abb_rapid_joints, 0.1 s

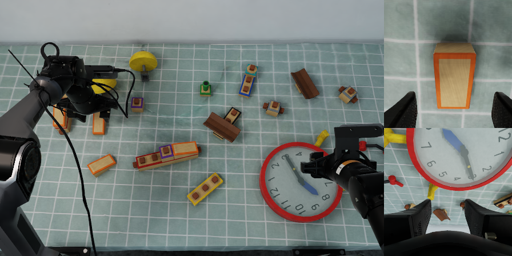R joints 3 55 -30 -7 37 7, 234 -296 138, 52 -2 -85, -2 100 -4, 47. L joints -7 112 -77 -4 59 -4, 372 255 55, 0 -1 -100, -1 -100 1, 55. Camera -7 -3 852, 40 0 -92, 1 -100 0
T_ROB_R: MoveAbsJ [3.1,55.4,-30.1,-6.6,37.4,6.6], vmax, fine, tool0;
T_ROB_R: g_MoveTo 46.7;
T_ROB_L: MoveAbsJ [-7.2,112.2,-77.4,-3.8,59.2,-3.7], vmax, fine, tool0;
T_ROB_L: g_MoveTo 54.7;

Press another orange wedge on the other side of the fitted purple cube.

T_ROB_R: MoveAbsJ [2.9,54.6,-30.8,-7.2,37.5,6.8], vmax, fine, tool0;
T_ROB_R: g_MoveTo 47.8;
T_ROB_L: MoveAbsJ [-7.2,113.2,-76.7,-4.0,57.6,-3.5], vmax, fine, tool0;
T_ROB_L: g_MoveTo 55.5;
